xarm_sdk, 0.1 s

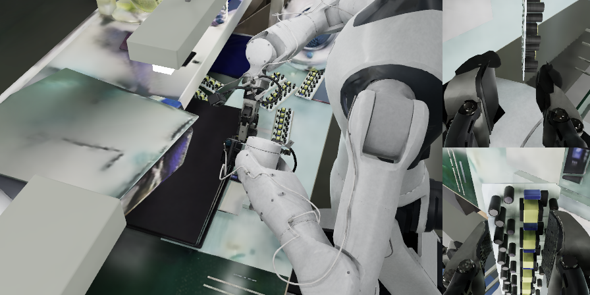R 325 4 150, 0 67 -75, 0 -75 -67, 43. L 219 66 175, 0 -74 -67, -3 -67 74, 27. Camera 90 878 1044, 23 -66 -72, -94 -33 0
right.set_servo_cartesian([324.7, 3.9, 149.5, -138.3, -0.2, -0.2])
right.set_gripper_position(302)
left.set_servo_cartesian([218.9, 66.0, 175.2, 131.9, -1.1, -1.1])
left.set_gripper_position(194)

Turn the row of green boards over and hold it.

right.set_servo_cartesian([324.8, 3.9, 149.5, -138.4, -0.2, -0.3])
right.set_gripper_position(1)
left.set_servo_cartesian([219.4, 48.9, 169.3, 131.9, -1.4, -1.2])
left.set_gripper_position(198)
